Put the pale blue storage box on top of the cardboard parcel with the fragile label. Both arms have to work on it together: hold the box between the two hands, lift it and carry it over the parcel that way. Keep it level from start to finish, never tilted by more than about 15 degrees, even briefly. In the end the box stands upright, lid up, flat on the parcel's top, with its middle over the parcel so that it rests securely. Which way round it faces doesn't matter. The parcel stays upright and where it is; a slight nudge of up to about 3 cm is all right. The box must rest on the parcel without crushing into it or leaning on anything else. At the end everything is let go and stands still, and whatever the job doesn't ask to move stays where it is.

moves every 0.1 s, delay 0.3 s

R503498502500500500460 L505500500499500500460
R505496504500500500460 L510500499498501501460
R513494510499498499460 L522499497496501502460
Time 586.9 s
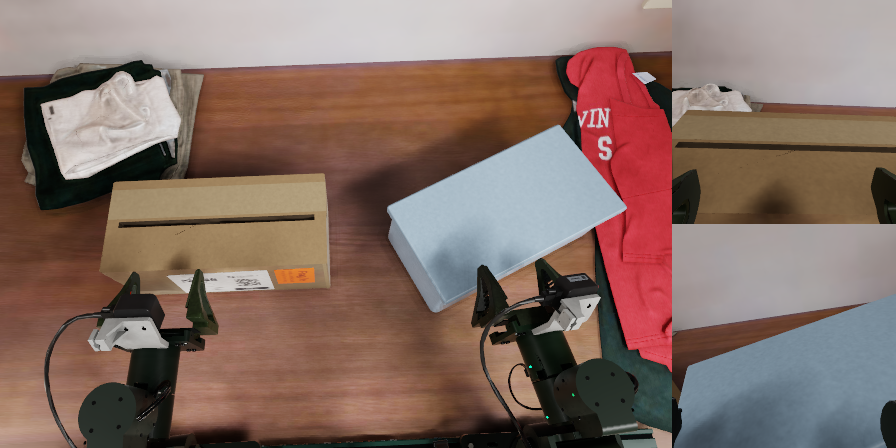C568 R558656299479508597595524518086 L444652294498505600600495502086

R518490514499496498460 L529494495495500503460
R525488519496489495460 L540487491493499504460
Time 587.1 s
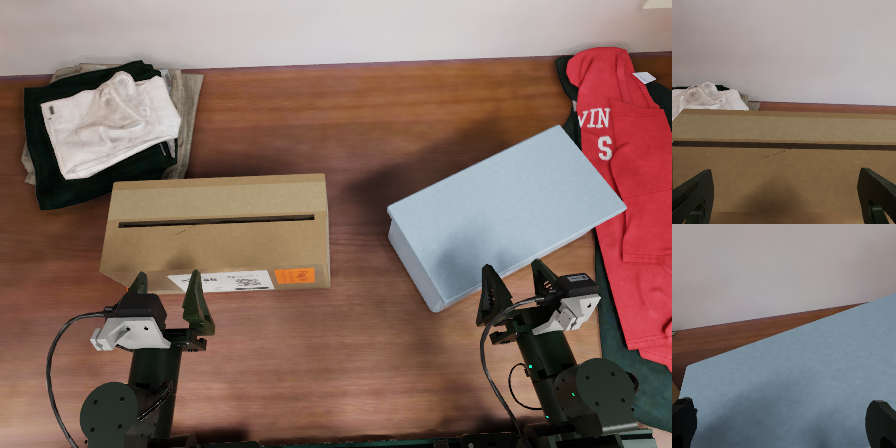C568 R559656299480509598595524517062 L445653294501507600600495500062

R524480523496481491476 L542482489491496504476
R526476528495474488500 L545483488488493505500
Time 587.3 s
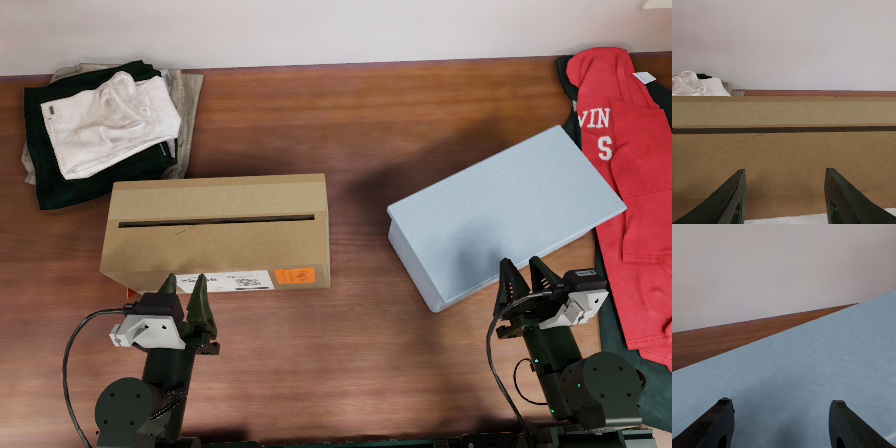C568 R563657301483510598596524514032 L453655294508512599600496493032

R524476529496469486500 L546482488487490505500
R528475531499468484500 L551480489488491503500
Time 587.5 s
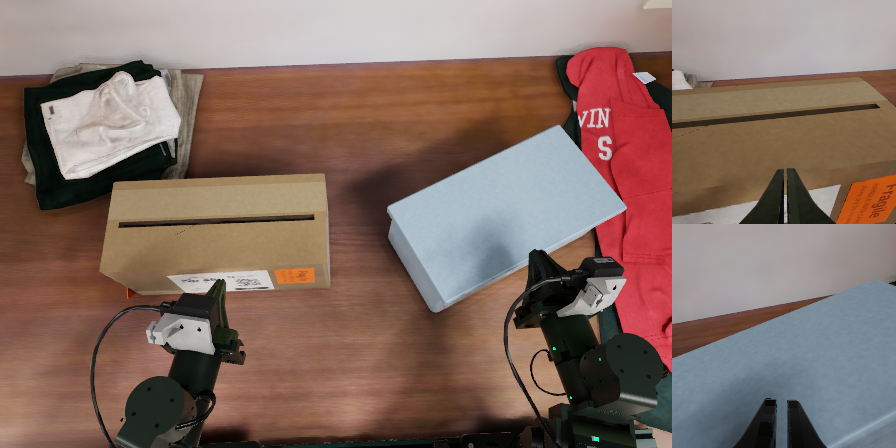C568 R570658305485517597596524511002 L465656292517519597598499483002

R532475532502468481500 L558478490489493498500
R537475534505469479500 L565480490488495495500
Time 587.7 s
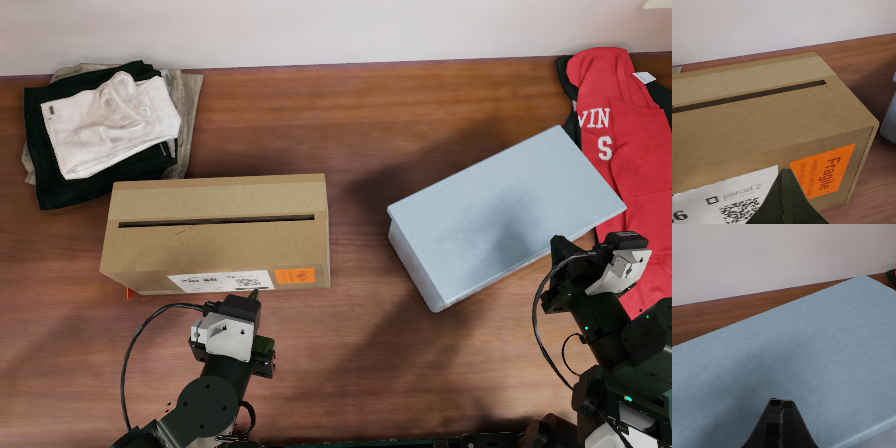C568 R577658310477527594596524516000 L476657288520532592597505477000

R542477537507470476500 L572485488485499494500
R546483538507470475500 L578492488482501495500
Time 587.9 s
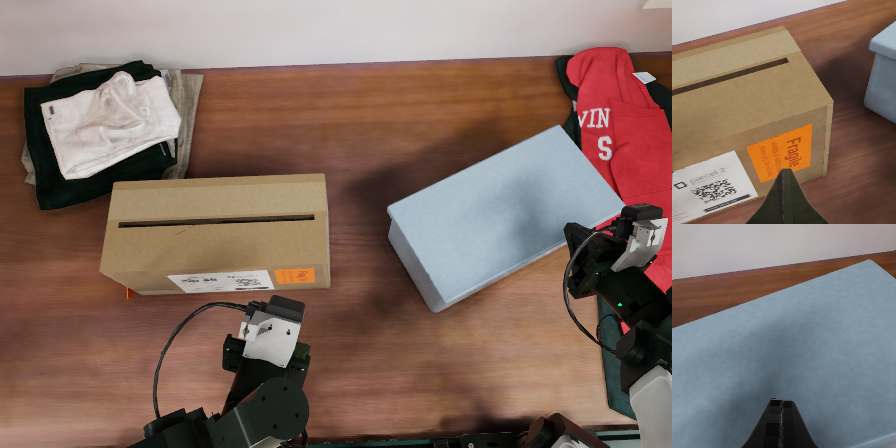C568 R583659315465537586593526526000 L485657285517544588596513475000

R549489539507470474500 L582497487480504495500
R551498540507470473500 L584506488478507497500
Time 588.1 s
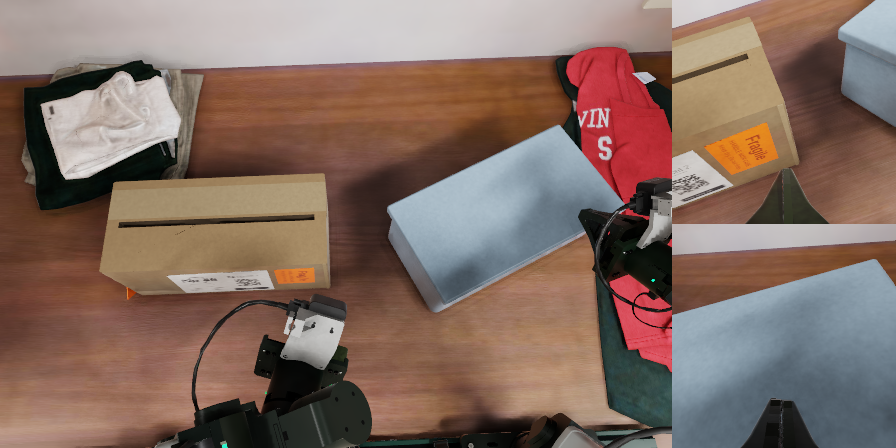C568 R588658319454544577589526538000 L496656283514553584595515474000

R552507539505471472500 L584513488476509499500
R548521534502471472500 L582523493475510501500
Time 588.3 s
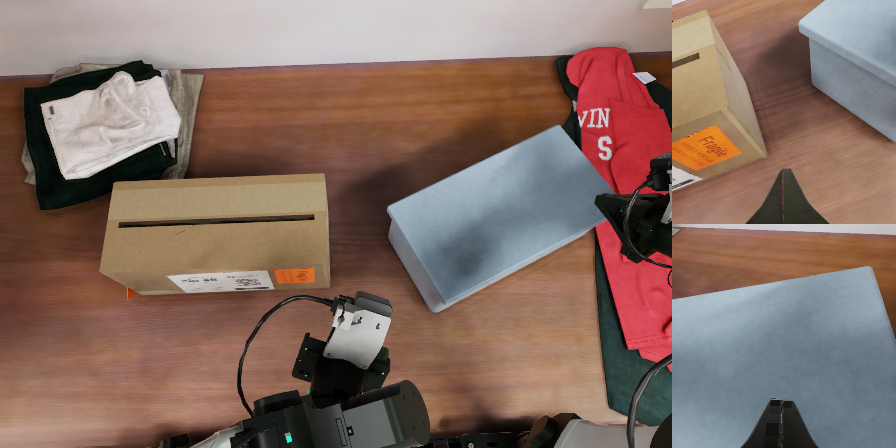C568 R595657324445550567583524550000 L508656281514561578595515471000

R543530531499471472500 L580530497475510502500
R530541522497473475500 L570537504477510502500
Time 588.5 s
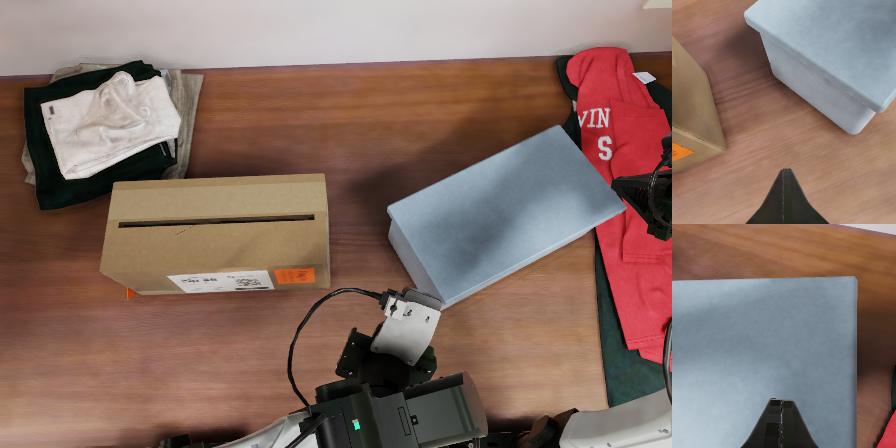C568 R602657331440556557577519562000 L521658280516570570593512467000

R517547516496474477500 L560540512480510502500
R504543507496479483500 L544536515484509502500
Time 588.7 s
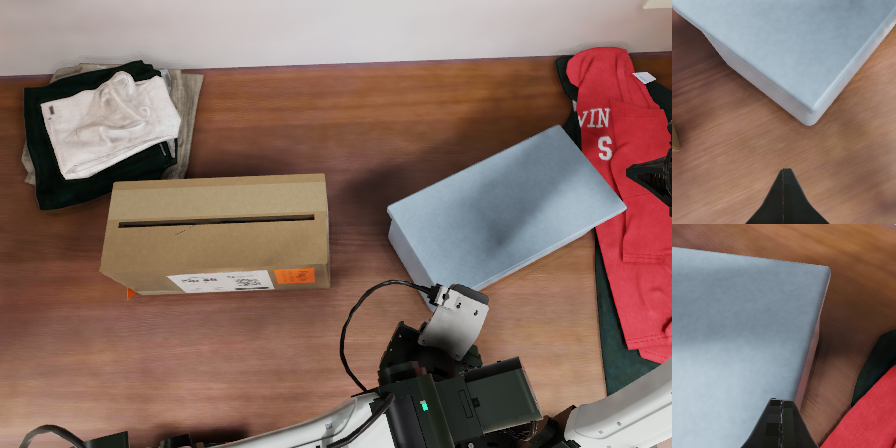C568 R609660336439563548569513571000 L534662279517579559591510461000

R499537502497484487500 L534531515488508501500
R499525500499490491500 L524521512492506500500
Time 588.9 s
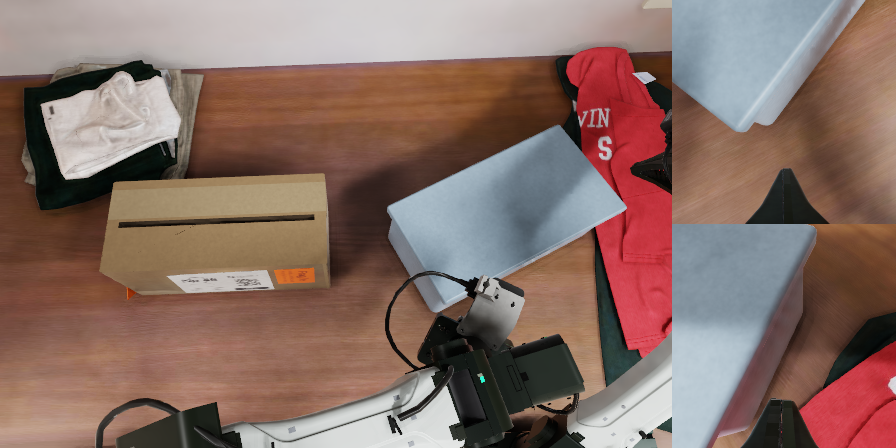C568 R614667339441571538560508580000 L545669280518586549590506456000

R498519499499494494500 L518513510495505500500
R497513498498496497500 L513504507497503499500
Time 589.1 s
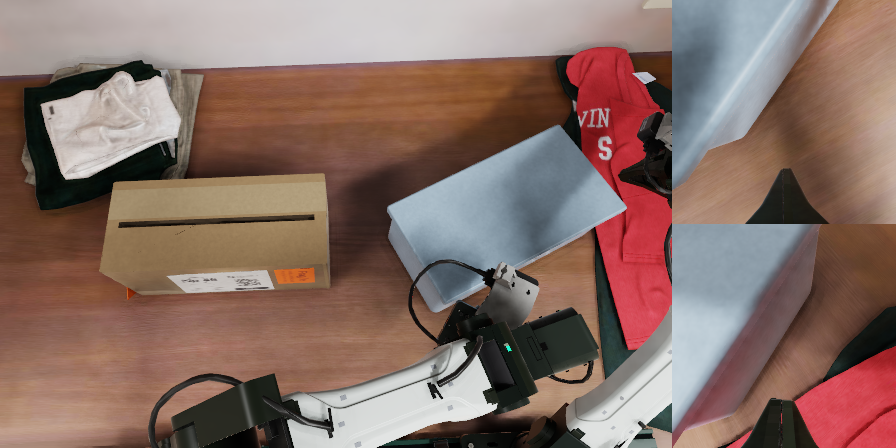C568 R613674340443577529551506585000 L552676283517590540588504453000

R497507499 L509500505
R498503501 L506499504
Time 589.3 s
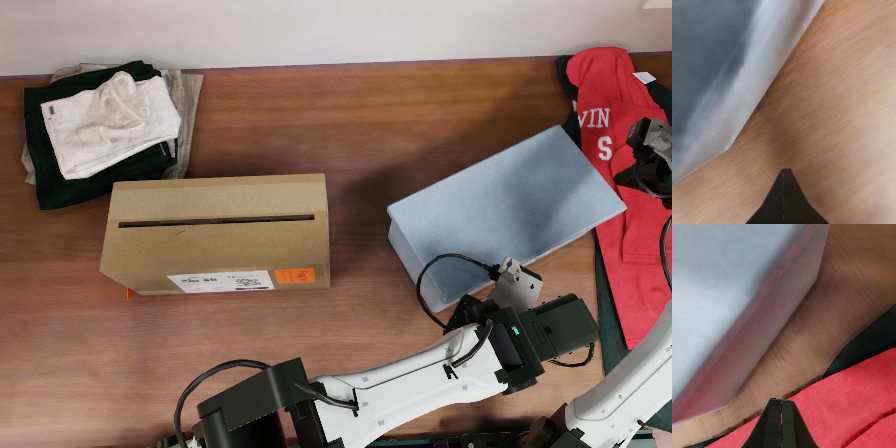C568 R613677340445579526548504588000 L554680284517592536587503451000

R498503501 L506499505
R498502502 L505499505
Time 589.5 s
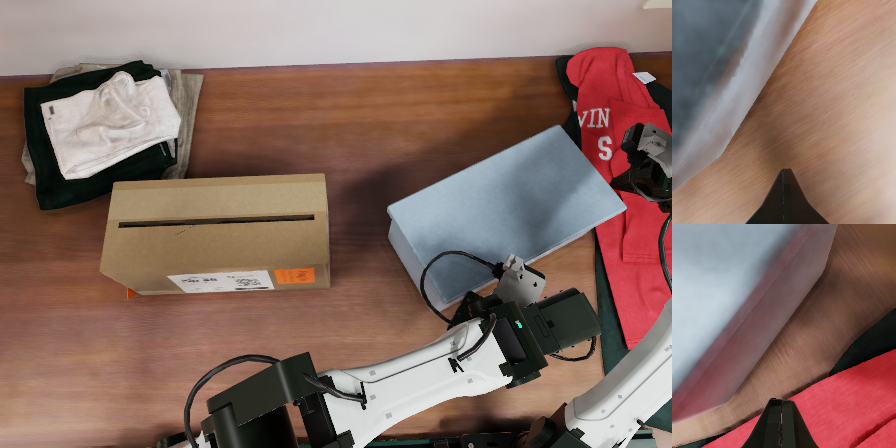C568 R613679339446580524546504588000 L555681285518592534586502449000

R498502502 L505499505
R498502502 L503500504
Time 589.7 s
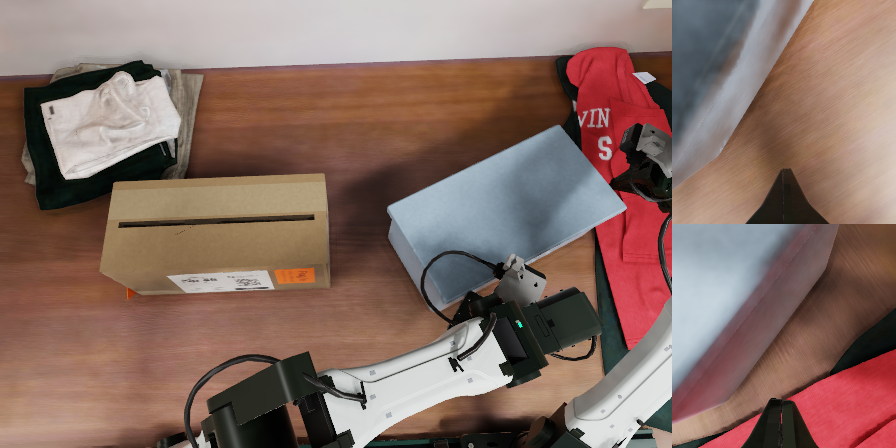C568 R613679339446581524546504589000 L556681284518592534586501449000

R499502501 L502500503
R500502501 L502500502
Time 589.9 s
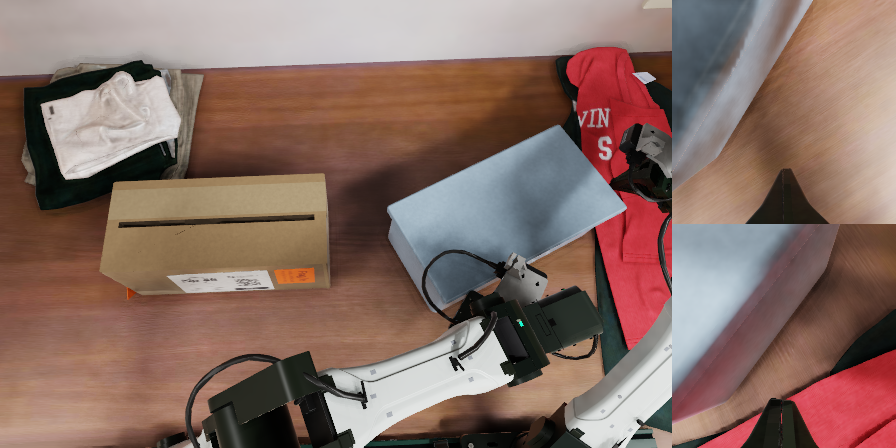C568 R613679339446581524546504589000 L556681285519592534586501449000

R501502500
R500502501
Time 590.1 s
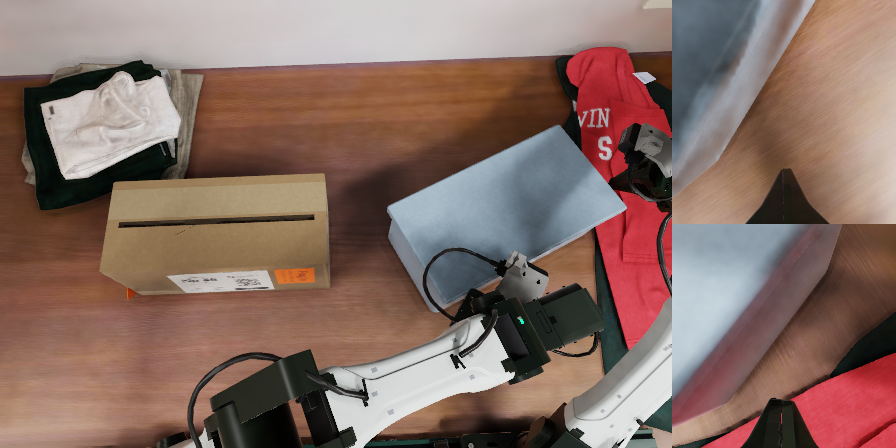C568 R613679340446581524545504589000 L557681285519592534586501449000

R500502501
R500502501
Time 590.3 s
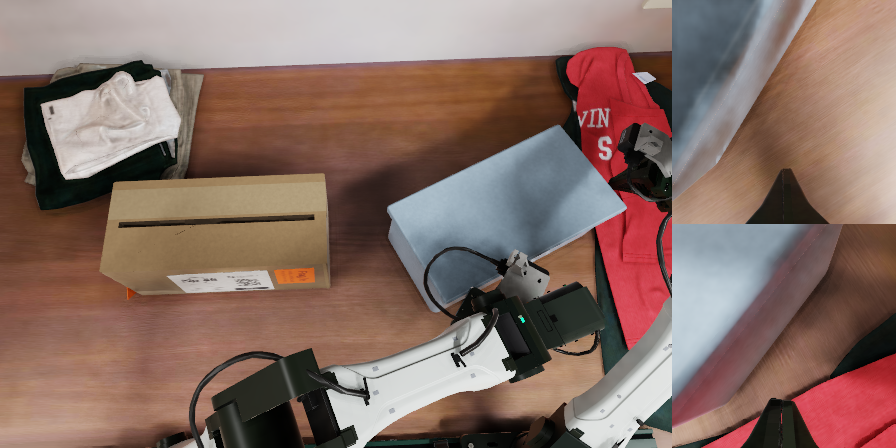C568 R613679340446581524545504589000 L557681286519592534586501449000

hold
hold
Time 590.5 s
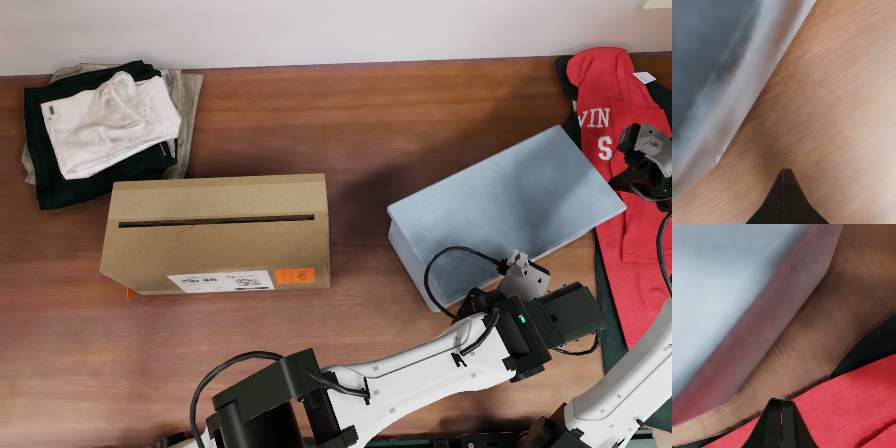C568 R613679340446581523545504589000 L557681286519592534586501449000

hold
hold
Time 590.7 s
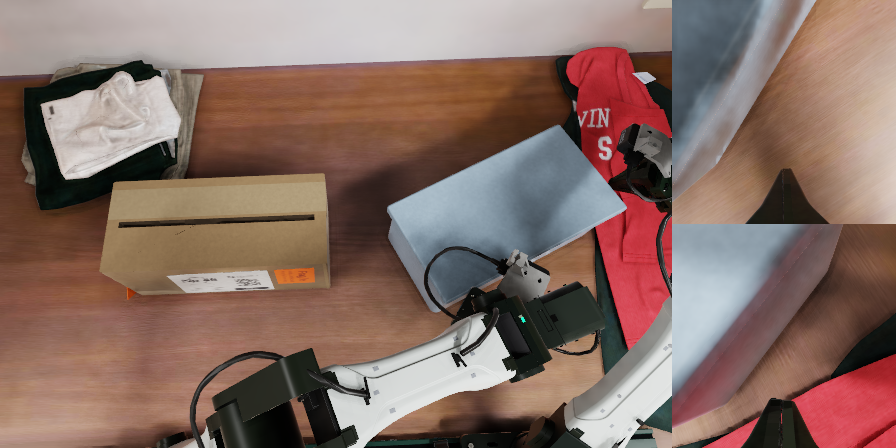C568 R613679340446581523545504589000 L557681286519592534586501449000

R497500500 L502499503
R494500500 L504497506
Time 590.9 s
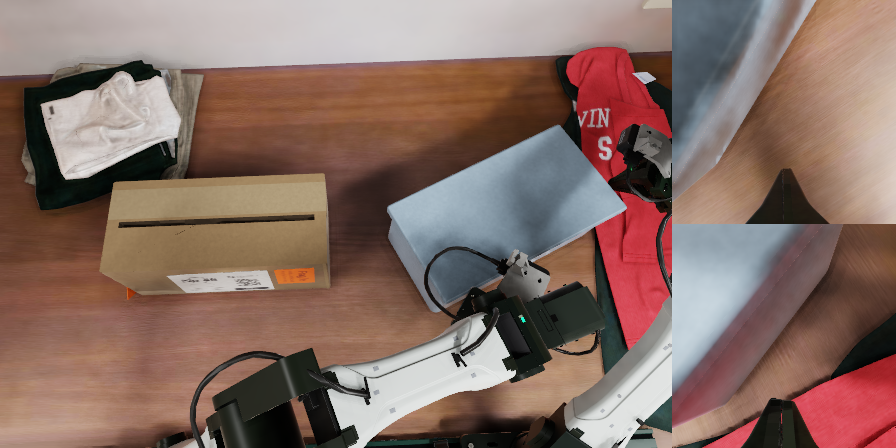C568 R613680340446581523545504589000 L557681286519592534586501449000

R488500496 L503496512
R483498493 L500497517
R485491493 L498498515
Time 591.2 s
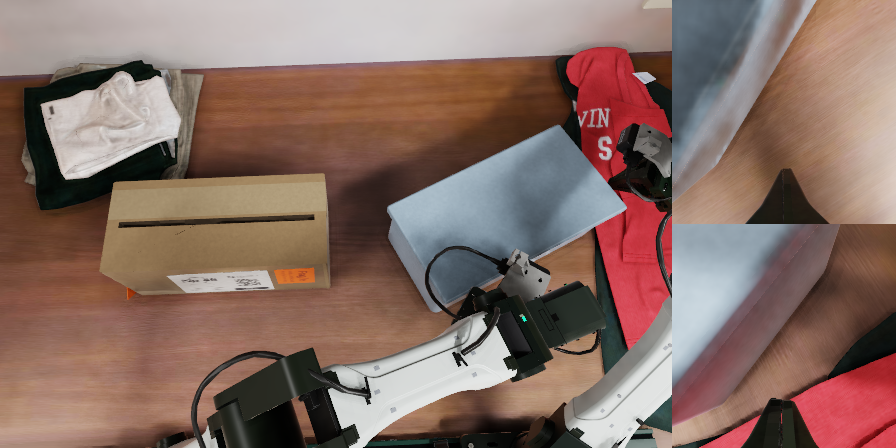C568 R613680340446581524545503589000 L557680286519592534586501449000

R490481495502502499500 L497499511
R494475497504502498500 L496500509501501501500
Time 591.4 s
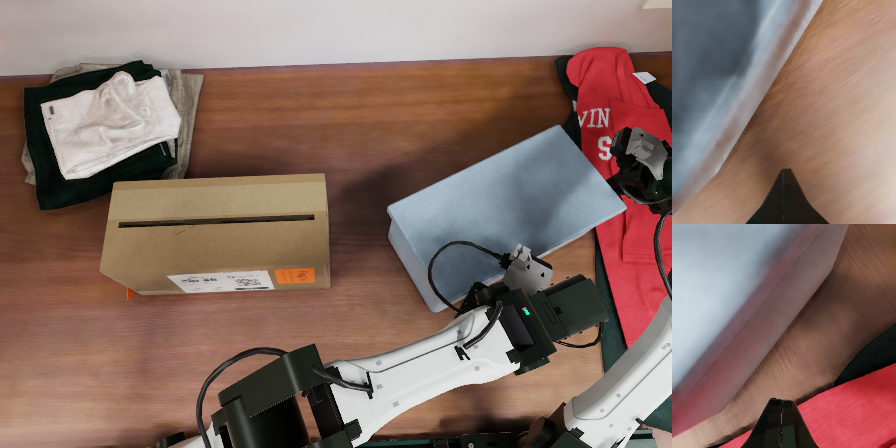C568 R611683340445581522544505590000 L558680288519592534586501449000

R494477496503502499500 L495499509502500501500
R492480495502504500500 L490499512503501501500
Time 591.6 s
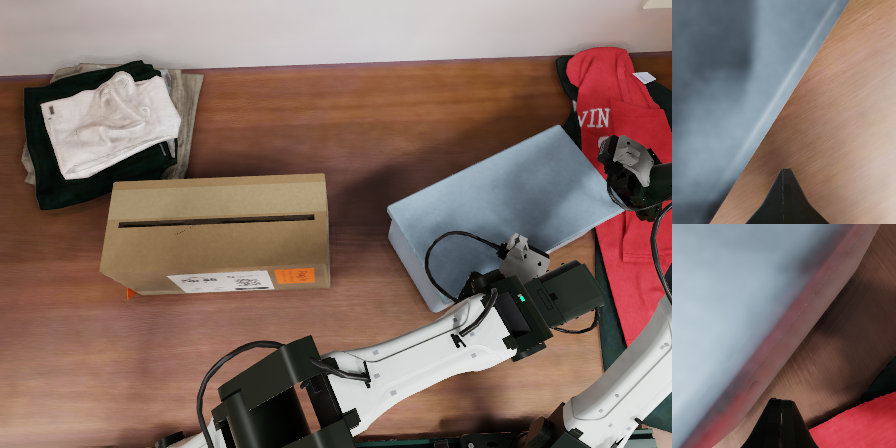C568 R608686338444580520543508590000 L557679291519592534586501450000

R491482495502506500500 L486499514503503502500
R488482492502510501500 L477500516503507502500
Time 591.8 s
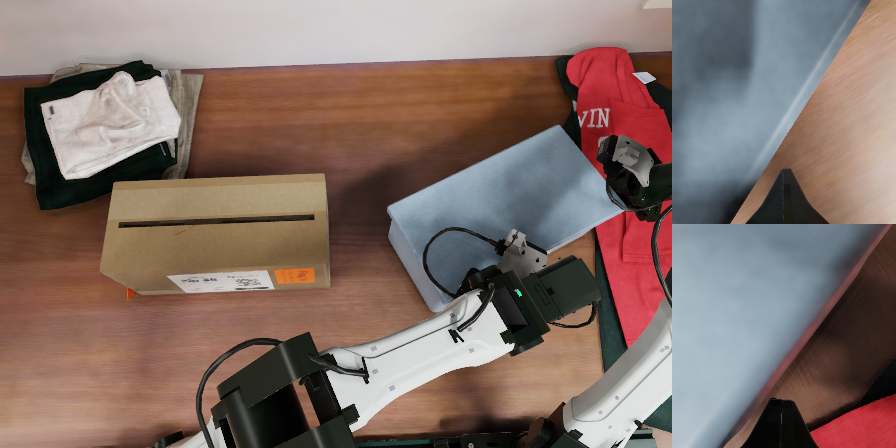C568 R607685338444581520544507590000 L557679293519592534586501449000

R485482489501512502500 L467500520503510502500
R480482485499516504500 L456499527502513503500
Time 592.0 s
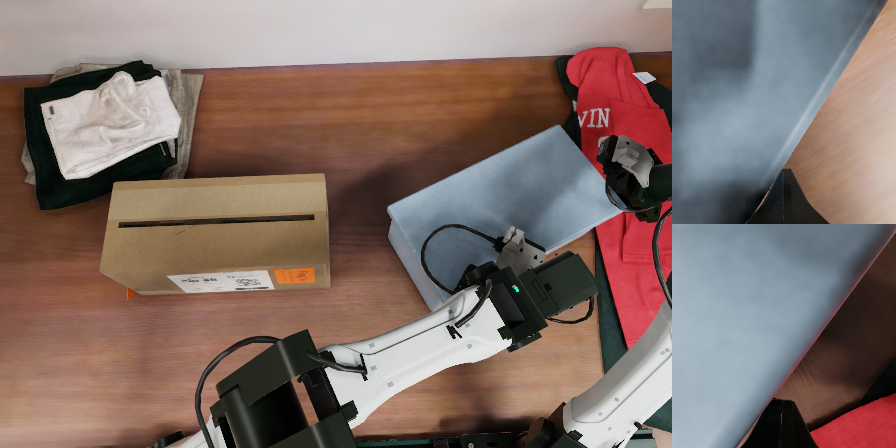C568 R607684338446581522545505589000 L557679293519592534586501448000

R477482484499518504500 L450498533502515504500
R475483484499520505500 L450498536503517504500
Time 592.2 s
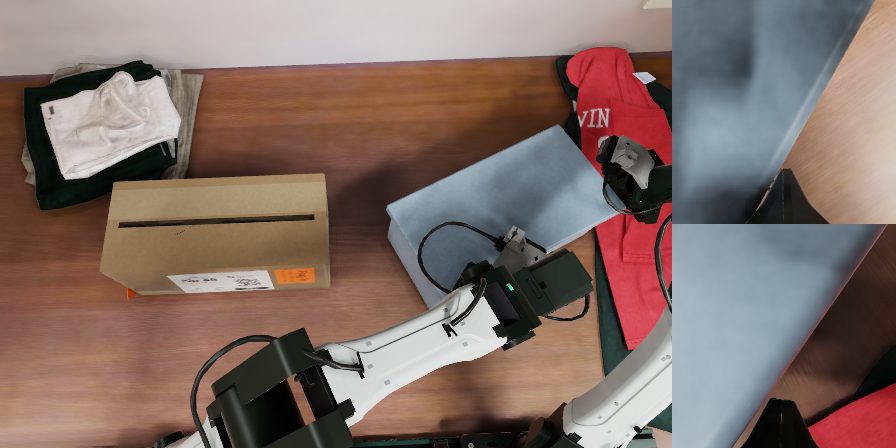C568 R607684338449582527549502587000 L556680294522592533583500444000

R474483485499521505500 L451498536504518503500
R473484486499521506500 L456499535503520503500
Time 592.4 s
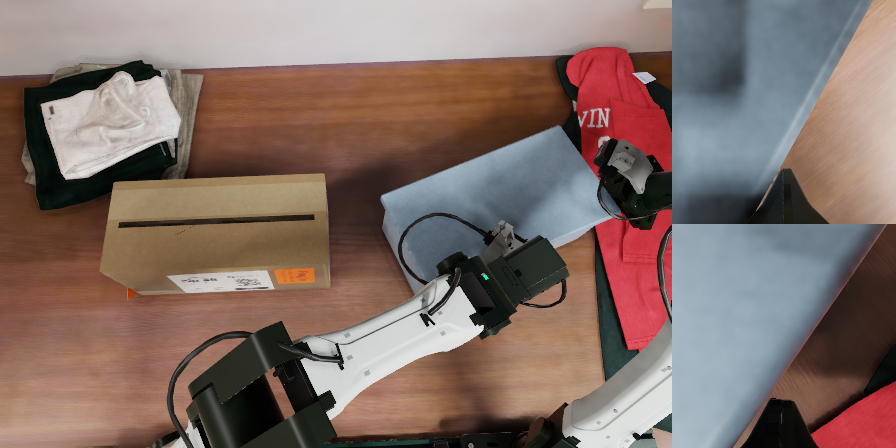C568 R605684336451582531555502583000 L551680297525592530578499438000

R473484487498522506500 L458499533503522503500
R474485488498522506500 L462499533503523502500
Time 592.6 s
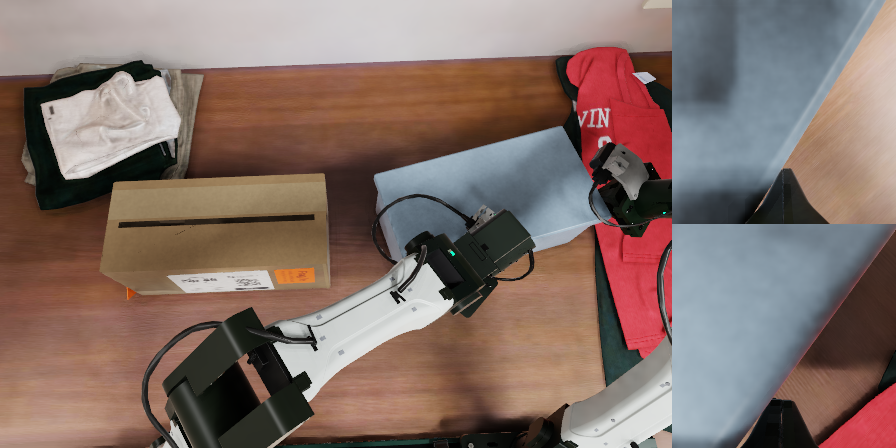C568 R603683334454581536563501577000 L544680303527592528573499431000

R474486488498522505500 L464499533502523502500
R474487489498522505500 L469499534502523501500
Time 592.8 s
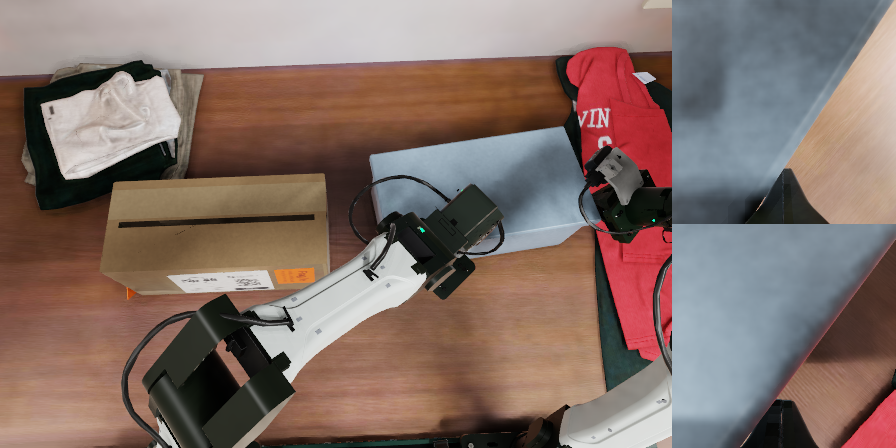C568 R600683332458581541571501571000 L539679308530592525566500425000

R475489490498522505500 L474499537502524501500
R477489491499523505500 L480500542503524499500
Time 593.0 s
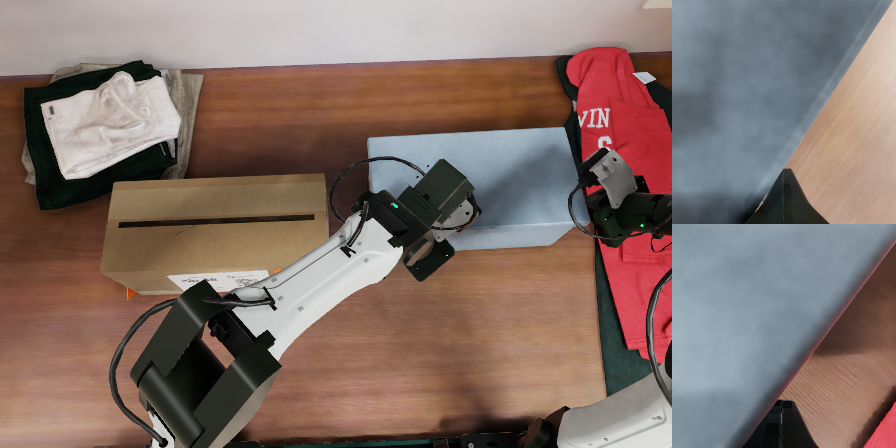C568 R596682331462581545578502563000 L533679314532592522558499418000

R477490492499523504500 L483500544504524499500
R478492492498522504500 L487500543504523498500
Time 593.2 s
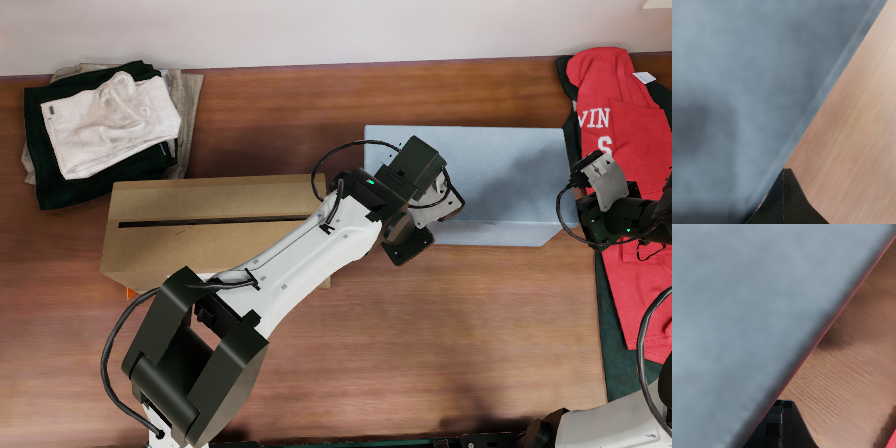C568 R593682330466581549584502555000 L527679318534593517549498413000

R479493493498521504500 L490501540504522498500
R483494494499519504500 L494502534504520498500
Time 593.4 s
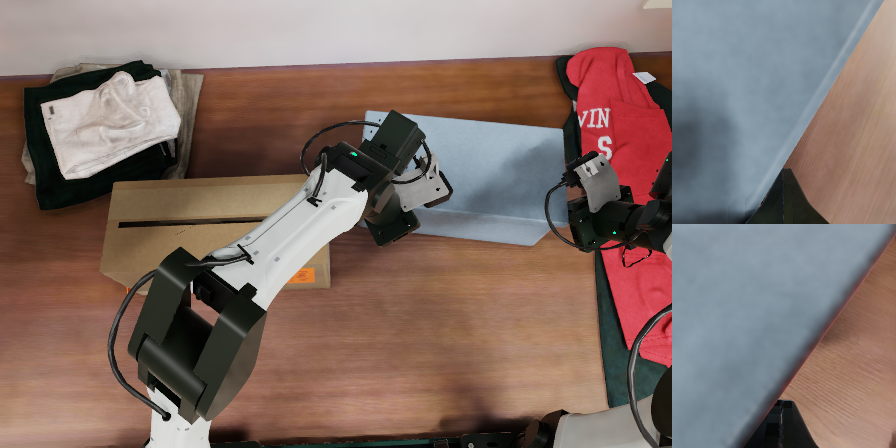C568 R590681329471580552589502546000 L524679325535593512539497408000

R486494494499517504500 L497503530504518498500
R489494495499513503500 L499502523504514498500
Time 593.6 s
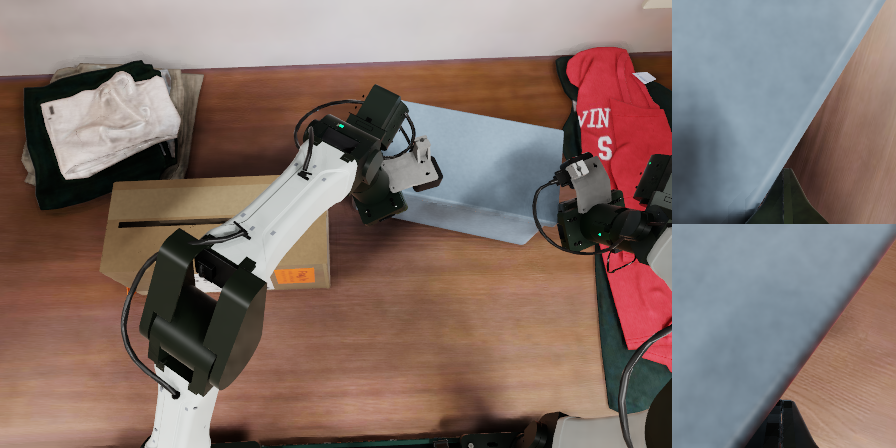C568 R587681329476581554593502537000 L521679331537593509529498404000

R491495495500511503500 L501503518503511498500
R498496495500508500500 L501503509502507498500
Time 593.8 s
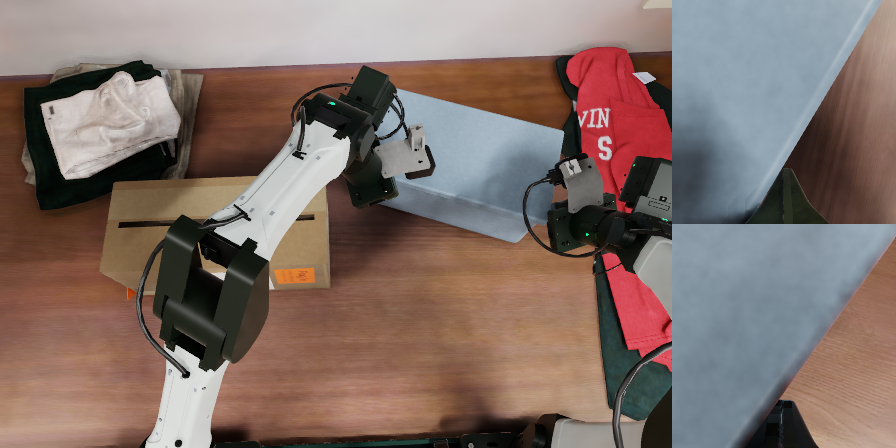C568 R584681329481581556596503529000 L519679337537593506520498402000

R504496494500507498500 L501504503501504499500
R505496494500505498500 L501504500
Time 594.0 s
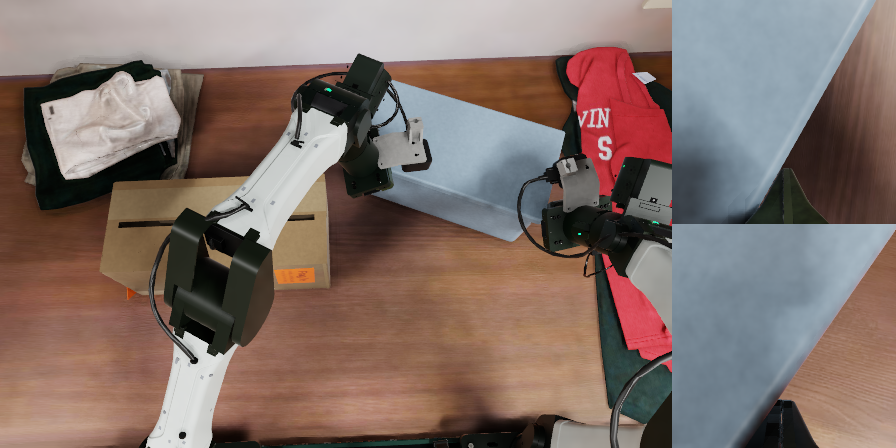C568 R583680329483581556597504523000 L518678340538592504514499401000

R504495494500504499500 L501504501
R503494495501503499500 L502504500
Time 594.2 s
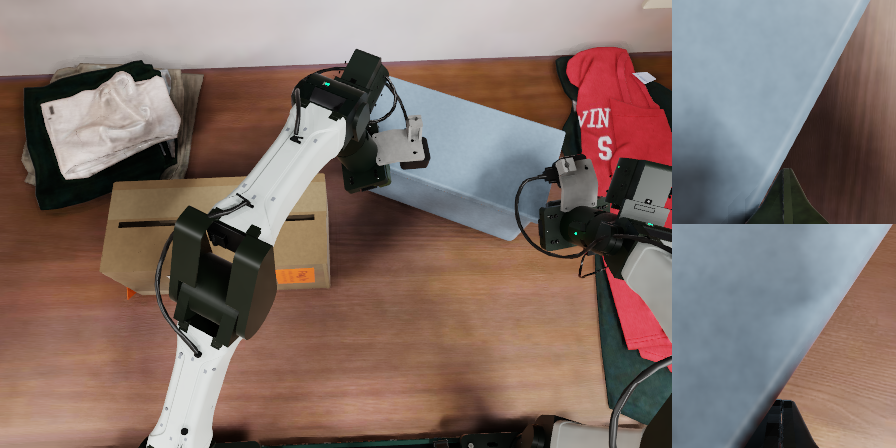C568 R583681328485581556598504519000 L518679341538592503510499401000

R503494496501503499500 L502504500
R503494496501503499500 L501504500
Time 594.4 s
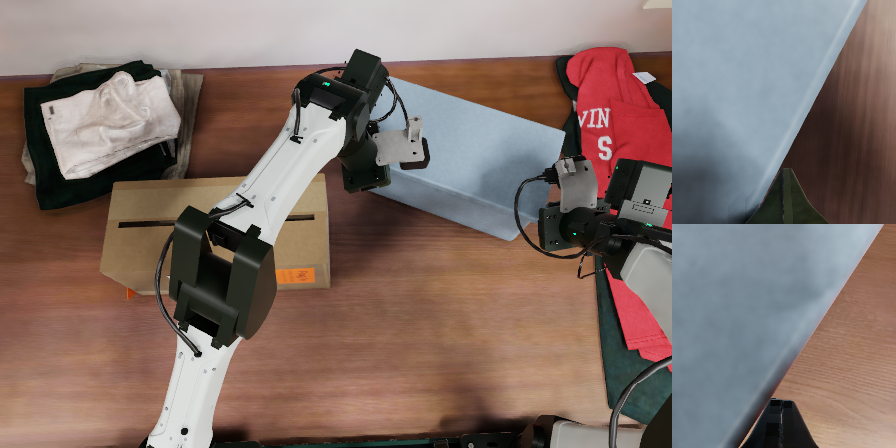C568 R583681328486582556598504518000 L518679341538592503510499400000

R503493496501503499500 L501504500
R502494496 L501504500
R502495498 L501504500
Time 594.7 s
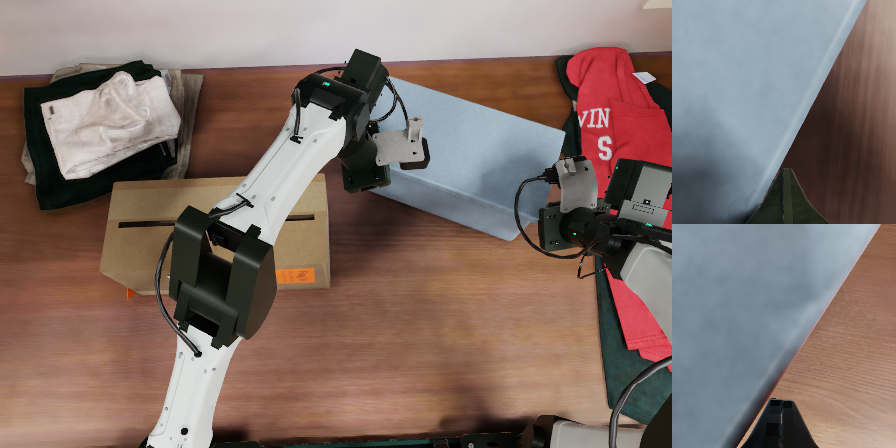C568 R583681328487582556598504518000 L518679341538592503509500400000

R501499498 L501504499
L501504499
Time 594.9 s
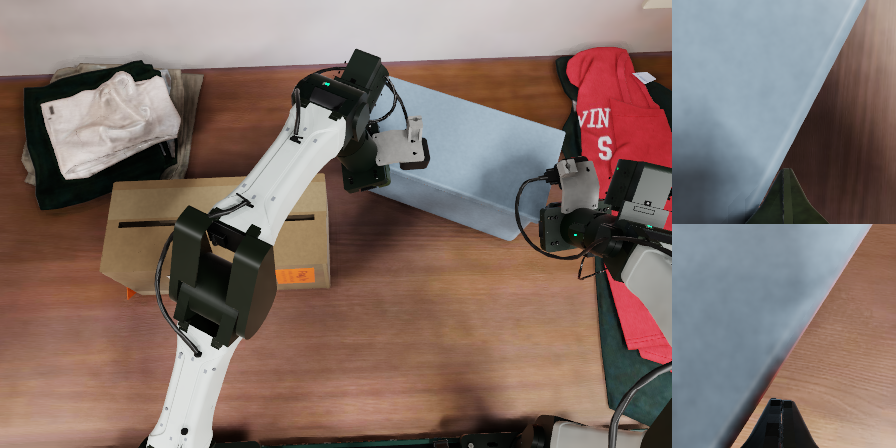C568 R583680328488582556599503517000 L518679341539592503509500400000

L501504499
L501504498
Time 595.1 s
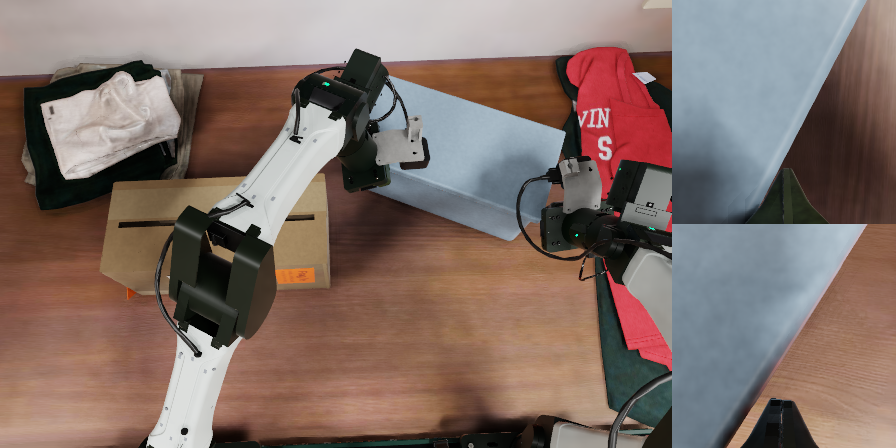C568 R583679327488581557599503516000 L518679341539592504509500400000

L501504499
R508500500499494499540 L495489493499500500540
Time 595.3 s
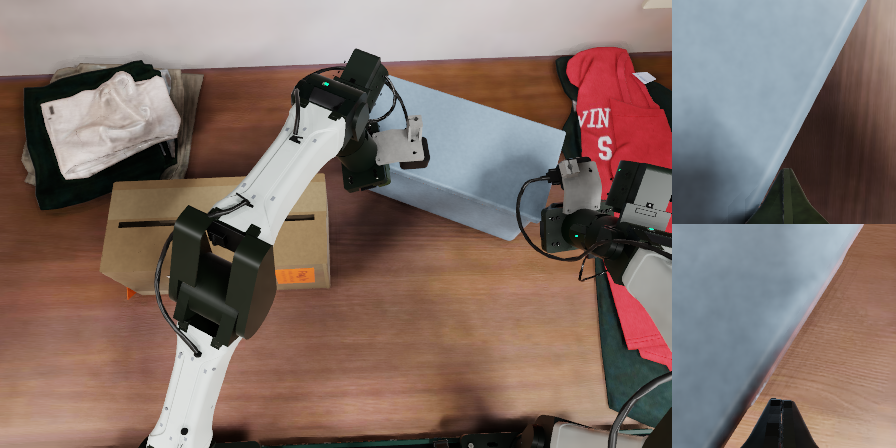C568 R583680327489582557599503516000 L518679341539592504509500400000

R515501499498488499540 L490475488499500500540
R519499504499479498540 L484464493498493498540
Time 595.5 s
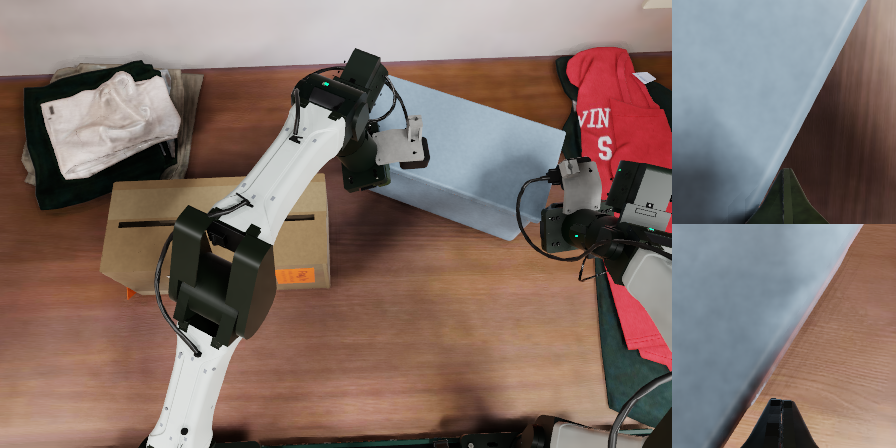C568 R584680327489582557599503515000 L518679342539592504509500400000

R520496512501471499540 L478453501498486496535
R515496516504464500540 L472449514495473491522
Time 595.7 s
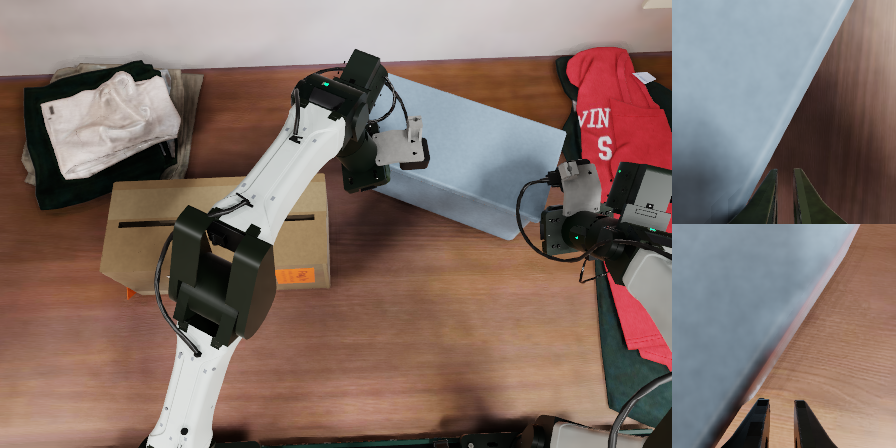C568 R584681325488583554599504517020 L518679340540592502508498400019

R512495517507460501527 L470446524493463487509
R508495518512457503510 L471451531488453482500
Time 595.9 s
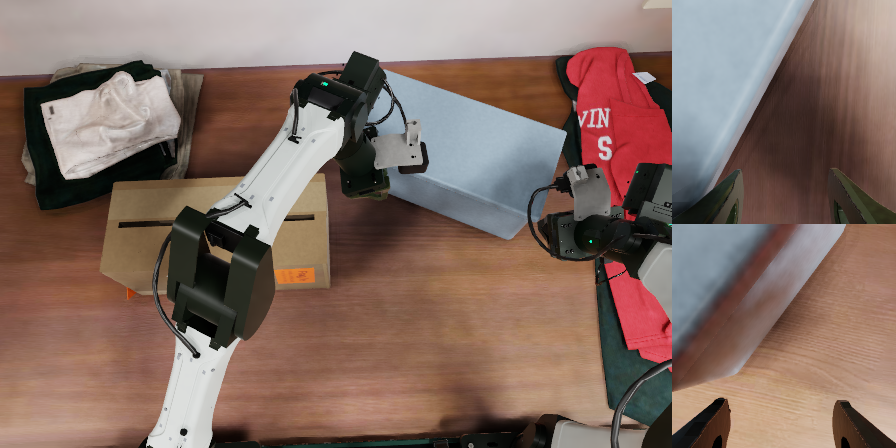C568 R588681323484586549597505523051 L517678338539592498509494401049

R506494520515457504500 L475456533483448479500
R503494521520458506500 L479465534477445476500
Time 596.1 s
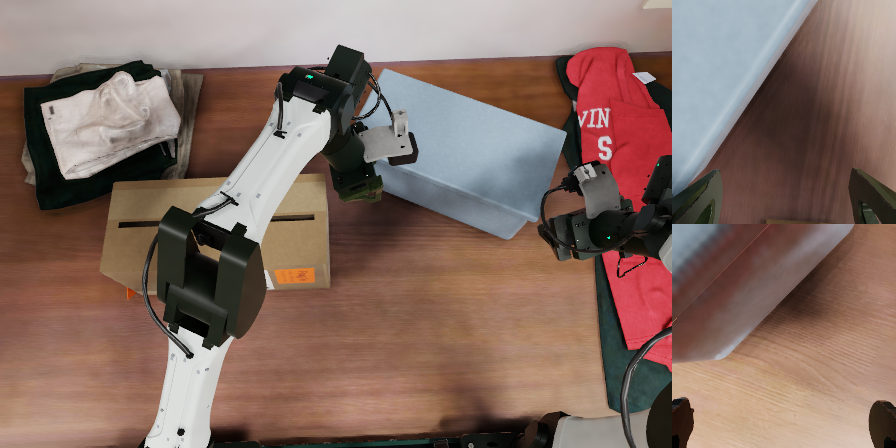C568 R591682324476587543592507537079 L512675340542591498522488403064

R501494522523460508500 L478473536472442474500
R499495522525464509500 L483485532465443471500
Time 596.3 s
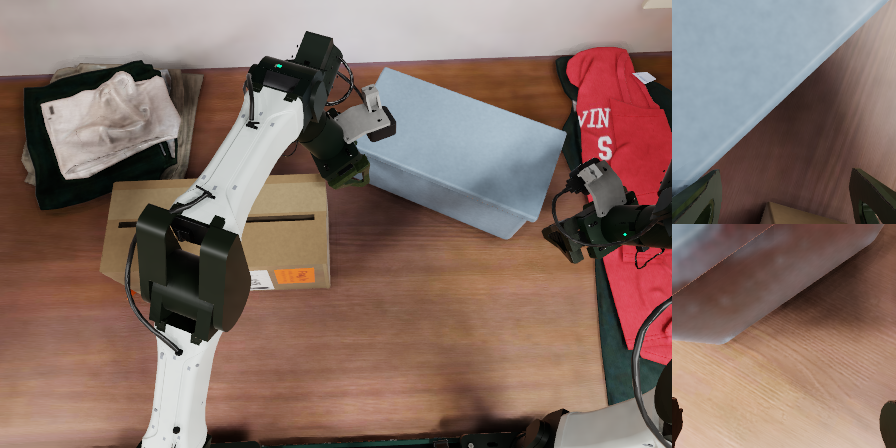C568 R592682324465586538583510554085 L507672345549587503542479412064

R498496523527468509500 L490500526458445468500
R497496523527474508500 L498517518452450466500
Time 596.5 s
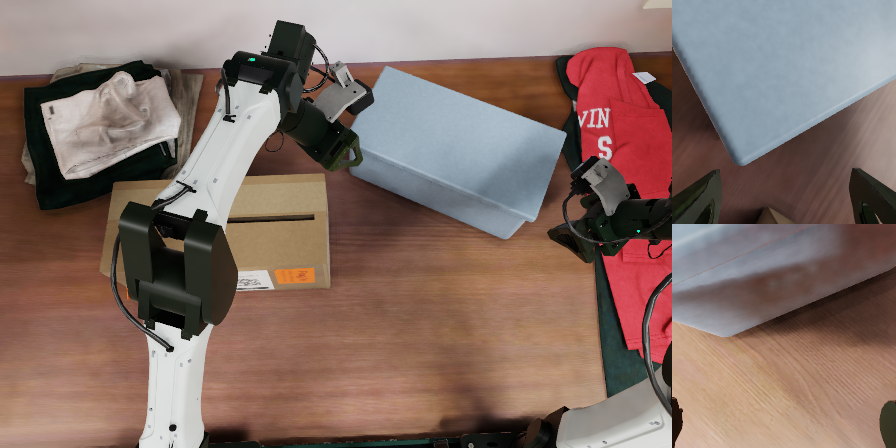C568 R593681325454582534571511570085 L503669353556582511562467429064

R497495522526479508500 L501530515448454465500
R498496521521485507500 L506535510448459467500
